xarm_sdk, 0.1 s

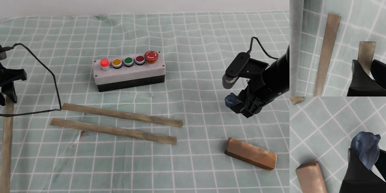R 352 -186 51, 21 25 -94, 75 -66 -1, 32. L 394 385 47, 0 3 -100, 26 -97 -3, 21. Camera 30 31 517, 60 2 -80, -2 -100 -3
right.set_servo_cartesian([351.5, -185.9, 51.4, -179.5, -19.3, 48.8])
right.set_gripper_position(269)
left.set_servo_cartesian([394.0, 385.3, 46.8, -178.5, -0.7, 15.0])
left.set_gripper_position(182)

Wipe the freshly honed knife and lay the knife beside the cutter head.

right.set_servo_cartesian([353.7, -186.8, 59.6, -179.6, -19.4, 49.1])
right.set_gripper_position(216)
left.set_servo_cartesian([401.5, 394.7, 41.9, -179.3, 0.6, 9.6])
left.set_gripper_position(0)
